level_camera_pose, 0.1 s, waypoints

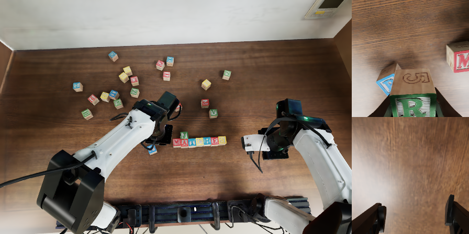R 312 702 151, 0 100 -1, -6 0 100, 61. L -64 709 181, -1 100 -1, 100 1 -9, 31. Camera 794, 0 93 36, 100 0 0
R578676288500600499494500600061 L484677295499600499600501491031

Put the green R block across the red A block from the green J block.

R578676288500600500494500600062 L504677288501600501600499501018
